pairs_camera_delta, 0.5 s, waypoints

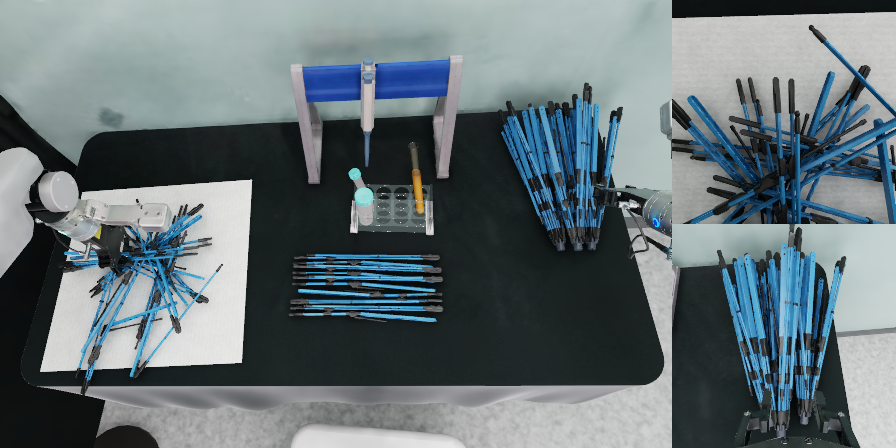R 458 -53 749, 11 -25 96, 99 5 -10, 40. L -408 61 895, 12 42 90, 2 91 -42, 20. Camera 876, -9 -42 -90

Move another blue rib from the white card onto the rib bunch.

R: rotation rx=-0.1 ry=+0.0 rz=+0.0 grip=-1 | L: position x=+3 y=-20 z=-44 rotation rx=-0.2 ry=-0.4 rz=+0.3 grip=-20
